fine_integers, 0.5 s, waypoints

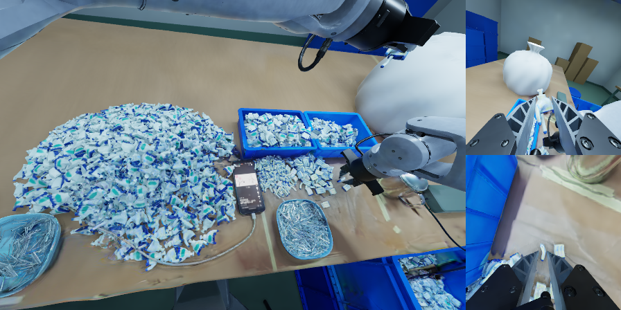R 281 -487 19, 6 -20 -98, -97 -24 -1, 13. L 417 -399 354, 3 -96 -26, -95 -12 31, 25. Camera 152 -21 470, 47 -20 -86, -15 -98 15
28063,-48721,1947,23745,-18513,2518,1310,41669,-39909,35422,15890,-11039,8832,2517

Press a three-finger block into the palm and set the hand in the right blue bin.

28045,-48858,1588,23919,-18188,2472,548,41672,-39893,35430,15888,-11038,8837,0
